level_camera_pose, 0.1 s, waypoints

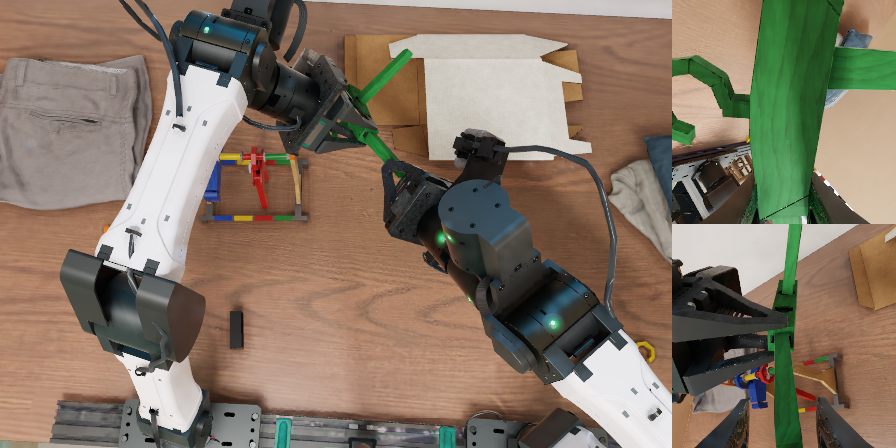R 71 604 245, -41 48 78, 74 67 -2, 32. L 31 635 314, 77 64 -7, 57 -64 51, 21. Camera 921, 0 96 30, 100 0 0
R518651311459548578574567498032 L508659329577564493557436551021

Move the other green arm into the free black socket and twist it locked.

R517652313458548577574567498032 L508659329577563494557436552007
